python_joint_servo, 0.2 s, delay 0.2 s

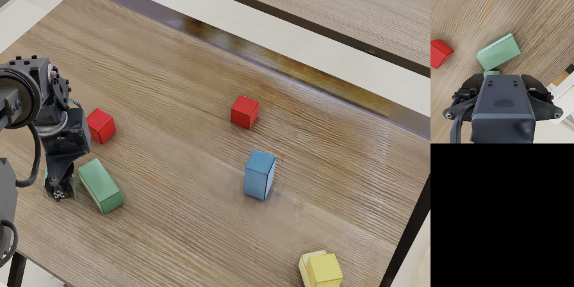R joints 35 1 32 1 57 88, 213 154 61, -2 0 -100, -80 -60 1, 49. Camera 14 -165 585, 50 30 -81, 51 -86 0
arm.servo_j([0.619, 0.015, 0.561, 0.022, 0.994, 1.528])
arm.gripper.move(0.049)

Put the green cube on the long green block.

arm.servo_j([0.676, 0.056, 0.524, 0.001, 0.985, 1.588])
arm.gripper.move(0.050)
